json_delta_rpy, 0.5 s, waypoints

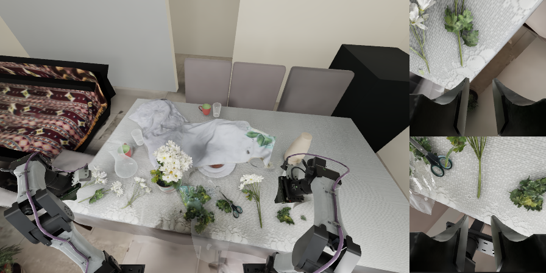R 244 -370 170, 28 34 -90, 10 -94 -33, 31. L 284 546 138, 12 -30 -95, -90 -43 2, 31. Camera -55 -34 893, 68 -1 -73, -1 -100 1

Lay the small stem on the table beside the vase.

{"right": {"position": {"x": 0.0, "y": 0.2, "z": 0.0}}, "left": {"position": {"x": -5.5, "y": -5.3, "z": 16.8}, "rotation": {"roll": -0.6, "pitch": -1.1, "yaw": 1.9}, "grip": 0.35}}
